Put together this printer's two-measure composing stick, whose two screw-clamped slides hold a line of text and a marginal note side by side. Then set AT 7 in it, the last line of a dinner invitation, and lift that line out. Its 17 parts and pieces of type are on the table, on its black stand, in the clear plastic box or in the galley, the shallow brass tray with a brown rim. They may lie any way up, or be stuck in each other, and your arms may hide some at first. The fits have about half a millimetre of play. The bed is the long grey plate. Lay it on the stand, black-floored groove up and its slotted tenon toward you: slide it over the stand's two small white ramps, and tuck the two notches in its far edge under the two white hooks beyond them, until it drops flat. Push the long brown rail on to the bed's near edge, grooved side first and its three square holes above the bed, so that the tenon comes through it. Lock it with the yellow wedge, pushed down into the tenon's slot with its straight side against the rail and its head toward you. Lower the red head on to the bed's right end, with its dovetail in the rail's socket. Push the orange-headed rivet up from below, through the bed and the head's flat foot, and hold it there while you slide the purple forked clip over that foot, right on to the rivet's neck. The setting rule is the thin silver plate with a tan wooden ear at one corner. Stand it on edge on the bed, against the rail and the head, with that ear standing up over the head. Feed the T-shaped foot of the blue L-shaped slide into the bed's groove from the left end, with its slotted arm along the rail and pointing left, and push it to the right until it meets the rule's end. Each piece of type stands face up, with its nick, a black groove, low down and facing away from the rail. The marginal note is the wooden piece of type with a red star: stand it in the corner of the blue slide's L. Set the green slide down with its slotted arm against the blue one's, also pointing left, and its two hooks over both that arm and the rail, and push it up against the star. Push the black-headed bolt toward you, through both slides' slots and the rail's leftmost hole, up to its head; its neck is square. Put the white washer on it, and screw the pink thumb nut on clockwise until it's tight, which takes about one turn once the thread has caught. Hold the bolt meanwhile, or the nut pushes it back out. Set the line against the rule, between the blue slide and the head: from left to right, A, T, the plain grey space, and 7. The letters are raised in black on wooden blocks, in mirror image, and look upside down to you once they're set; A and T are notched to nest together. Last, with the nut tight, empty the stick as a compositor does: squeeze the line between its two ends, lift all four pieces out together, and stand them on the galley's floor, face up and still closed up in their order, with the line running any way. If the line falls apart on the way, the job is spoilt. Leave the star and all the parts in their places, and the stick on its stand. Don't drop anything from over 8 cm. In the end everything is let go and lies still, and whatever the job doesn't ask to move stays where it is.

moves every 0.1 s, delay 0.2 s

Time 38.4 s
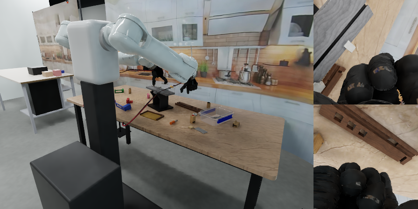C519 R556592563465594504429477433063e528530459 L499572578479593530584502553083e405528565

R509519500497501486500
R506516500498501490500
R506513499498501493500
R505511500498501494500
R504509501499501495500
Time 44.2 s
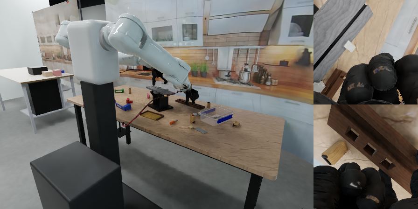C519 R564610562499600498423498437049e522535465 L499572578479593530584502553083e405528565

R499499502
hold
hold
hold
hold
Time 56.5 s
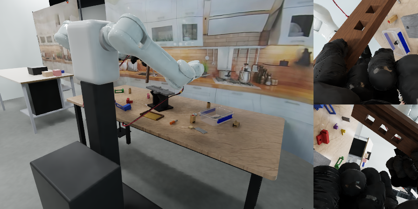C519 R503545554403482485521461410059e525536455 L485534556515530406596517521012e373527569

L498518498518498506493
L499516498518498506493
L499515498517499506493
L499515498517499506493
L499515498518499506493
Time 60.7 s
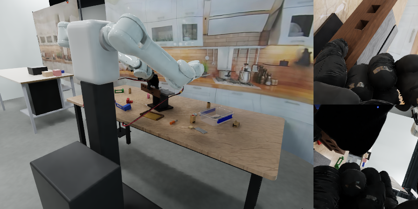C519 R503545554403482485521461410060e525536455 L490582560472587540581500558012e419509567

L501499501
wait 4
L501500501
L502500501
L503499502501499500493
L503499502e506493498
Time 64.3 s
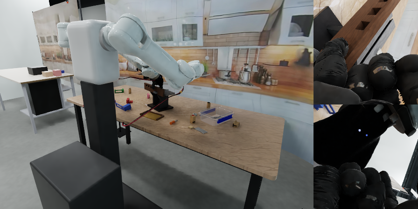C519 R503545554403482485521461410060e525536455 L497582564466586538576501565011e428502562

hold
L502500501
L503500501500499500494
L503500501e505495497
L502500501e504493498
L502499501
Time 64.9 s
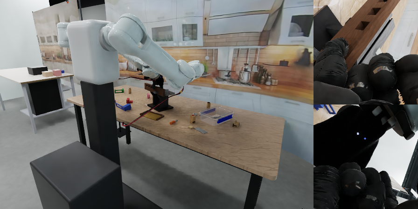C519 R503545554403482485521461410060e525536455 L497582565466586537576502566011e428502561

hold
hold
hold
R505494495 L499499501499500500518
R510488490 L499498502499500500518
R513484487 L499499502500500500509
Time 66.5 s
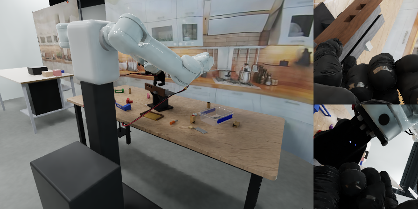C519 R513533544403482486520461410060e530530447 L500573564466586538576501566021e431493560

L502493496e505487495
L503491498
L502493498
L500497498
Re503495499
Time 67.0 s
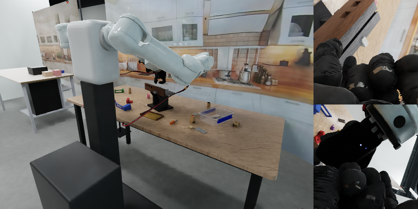C519 R513533544403482486520461410060e531530447 L501569562466586538576501565021e432489559

Re503495499 Le502495498
Le502495498
hold
hold
hold
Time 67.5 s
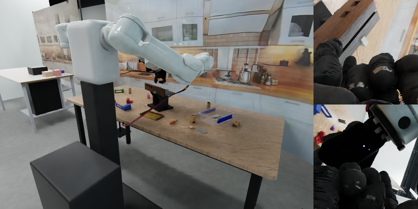C519 R513533544403482485520461410060e531529447 L501569562466586538576501565021e433488558

hold
hold
hold
hold
L487499506499498497500
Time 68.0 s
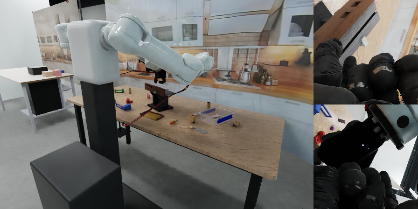C519 R513533544403482485521461410060e531529447 L501569562466586538576502565021e431487559

L473499512499497493500
L470499515499497494500
L470500515499497493500
L469499516499496491500
L464500517498495491500
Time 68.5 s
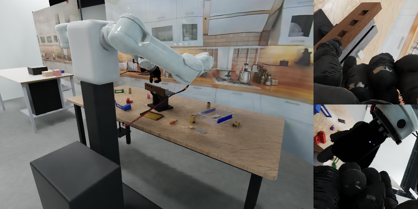C519 R513533544403482485521461410060e531529447 L491569566474590535573495568021e422486566

L475499512499497494500
L473504509497496494500
L471501512497495490500
L461505513495493490500
L474504508497496494500
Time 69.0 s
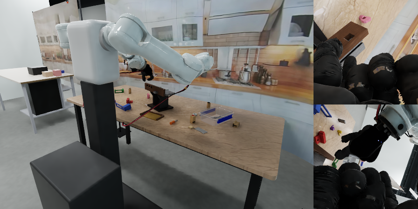C519 R513533544403482485521461410060e531529447 L477568574487594532567484573021e403493575

L474504508497496493500
L471500513498495489500e442532498
L464505514496493490500
L463506513496493489500
L464503515497493487500e433527479
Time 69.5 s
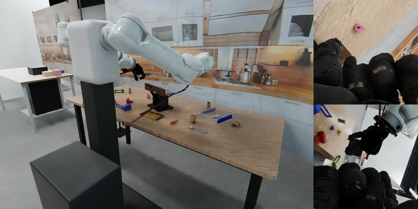C519 R513533544403482485521461410060e531529447 L463568580501596528557477579021e376507576

L465506513497493490500
L464509512497493490500
L464509513497494488500
L465511512496494491500
L465514512496492493500
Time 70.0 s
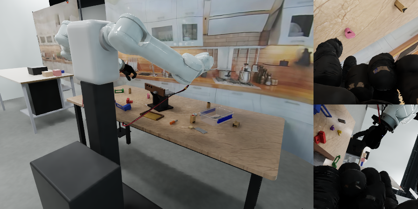C519 R513533544403482485521461410060e531529447 L448568587523594526543467584021e348516565

L465514513496490492500e465509464
L467517510496491494500e472506469
L466520510494489495500
L465521511493487496500
L470518510495489497500
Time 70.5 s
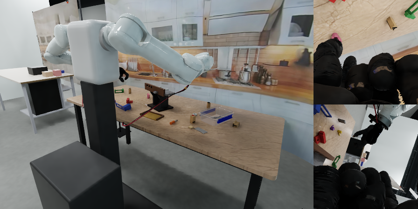C519 R513533544403482485521461410060e531529447 L433573593533592523524468592021e332519550

L471519510495489496500
L469519512494488495500e488513470
L471518511494488496500e491517468
L470519511495488496500
L470520512495488496500
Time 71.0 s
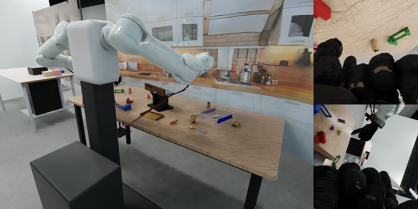C519 R513533544403482485521461410060e531529447 L419581599536591522502475597021e326524537

L469519512494488496500
L470518512495489496500e500520464
L468518513496489496500e503522462
L467520512494488495500
L478512509496492497500
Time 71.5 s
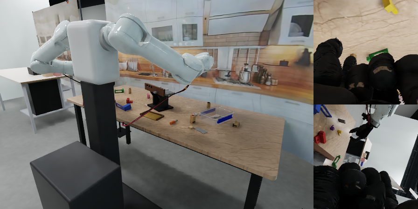C519 R513533544403482485521461410060e531529447 L405590605540589521482485597021e324531524

L478511510498493497500
L475515511497493496500e507513480
L472517511496492497500e508514482
L476513510497492498500
L487506507499496499500
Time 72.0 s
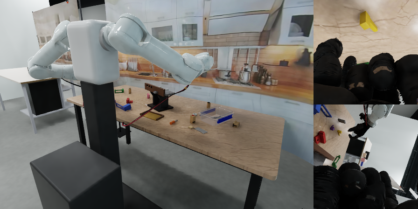C519 R513533544403482485521461410060e531529447 L392598611543588521466494594021e326537514

L490505505499498499500
L489506505499497499500
L488507505499497499500e505506494
L491505504499498499500e505506494
L491504504499498499500
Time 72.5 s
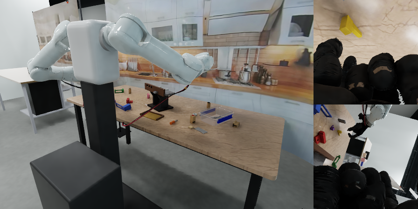C519 R513533544403482485521461410060e531529447 L387601613543588521462496593021e328539512

L492504504499498499500
L492504504
L493503504499498500500
L494503503
L496502502
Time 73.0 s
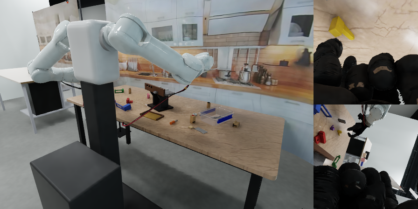C519 R513533544403482485521461410060e531529447 L384602614544587521459498591021e329540510

L498501501
hold
hold
L505509502501500499500
L511517503
L512518501
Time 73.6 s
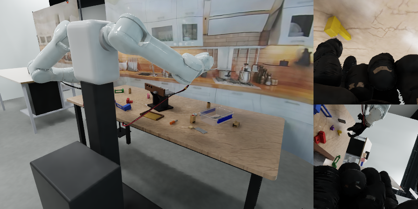C519 R513533544403482485521461410060e531529447 L384604615544587523458497591021e330541511

L509513502
L507511503500500499500
L506510502
L504507501
L503506501
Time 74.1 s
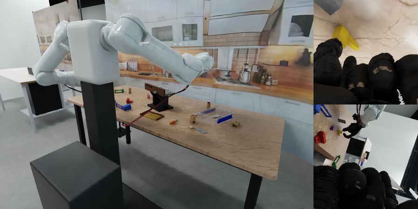C519 R513533544403482485521461410060e531529447 L388611616545586522458498591021e334545512

L503506501
L503507501
L502504501
L502504501
L503505501
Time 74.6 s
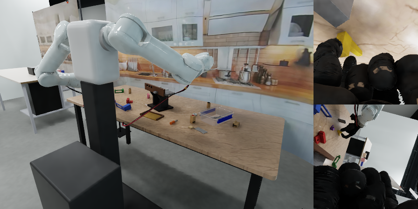C519 R513533544403482485521461410060e531529447 L390614617545586522458498591021e336547513

L502504501500500500495
L501501500501500500495
hold
hold
hold
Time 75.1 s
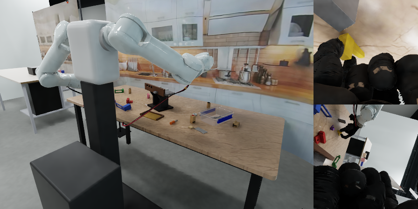C519 R513533544403482485521461410060e531529447 L390614617545586523458498591020e337548513

hold
L500501500500500500494
L500501500500500500494
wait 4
L500500500500500500490
L500500500499500500490
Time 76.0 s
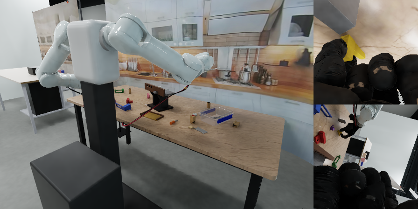C519 R513533544403482485521461410060e531529447 L390615617545586523458498591014e337548513

L500500500499500500490
hold
hold
hold
hold
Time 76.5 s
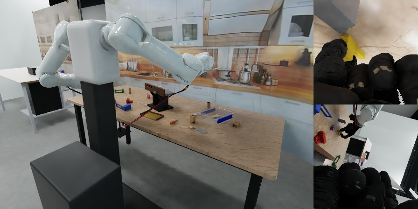C519 R513533544403482485521461410060e531529447 L390614617545586522458499591014e336547513

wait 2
L500491500
L500483500
L500477502
L500476501
L500485501
L500494502
hold
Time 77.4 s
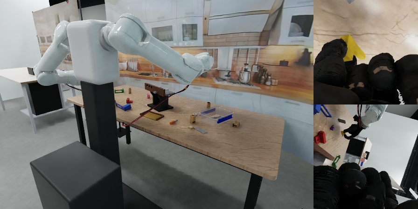C519 R513533544403482485521461410060e531529447 L390606617545586522458499591014e334545514

L500498501
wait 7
L502500503501508500490
L505499506501517500490
L501500508500519501490
L500500508500518501490
L499501507500518501490
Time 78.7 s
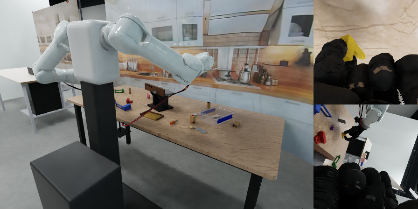C519 R513533544403482485521461410060e531529447 L393605619550586513478498597014e331541517

L499501506500519501490
L499501507500519501490
L500500508500518500490
L501500508500518500490
L501501507500519500490
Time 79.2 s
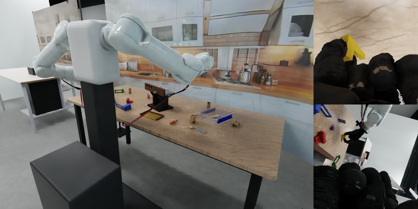C519 R513533544403482485521461410060e531529447 L395605621551586495513498599014e328535526

L501501508500519500490
L501502509501518501490
L502503510501518501490
L503504509500519500490
L501505508500511500490
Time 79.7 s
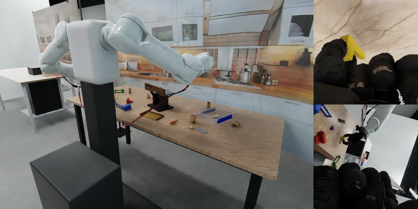C519 R513533544403482485521461410060e531529447 L396607623546586477548498588014e331532538

L501505507
L501508502500501500490
L501509500
L501508500500501499490
L501507500
